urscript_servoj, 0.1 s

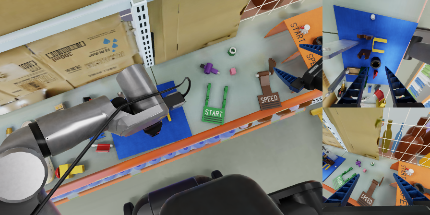R joints 16 -50 -58 -123 88 -80 67, 338 -418 167, 75 30 -59, 37 -93 0, 101. L joints -115 39 -96 -99 -69 -70 -88, 321 20 49, -2 2 -100, -99 -16 2, 49. Camera 205 11 846, 18 -6 -98, -33 -94 0
servoj([0.2713, -0.8764, -1.0122, -2.1420, 1.5360, -1.3921, 1.1672]) # right
rq_move(0) # right
servoj([-2.0098, 0.6784, -1.6681, -1.7235, -1.2111, -1.2132, -1.5400]) # left
rq_move(131) # left

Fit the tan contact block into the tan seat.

servoj([-2.0111, 0.6799, -1.6643, -1.7232, -1.2179, -1.2066, -1.5360]) # left
rq_move(130) # left
